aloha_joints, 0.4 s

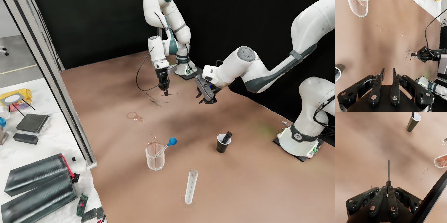R joints -37 34 71 -134 -30 155 -70, 418 -144 136, 0 38 -93, 83 51 21, 3. L joints -14 -9 -30 -141 -48 150 -6, 376 125 241, 8 -51 -86, -1 -86 51, 30. Camera 924 659 789, -41 -64 -65, -84 54 0
[-0.251, -0.160, -0.522, -2.467, -0.841, 2.614, -0.100, 0.34, -0.641, 0.589, 1.245, -2.347, -0.531, 2.698, -1.219, 0.03]

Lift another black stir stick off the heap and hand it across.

[-0.290, -0.072, -0.514, -2.409, -1.037, 2.655, 0.059, 0.33, -0.549, 0.582, 1.236, -2.344, -0.457, 2.784, -1.045, 0.00]
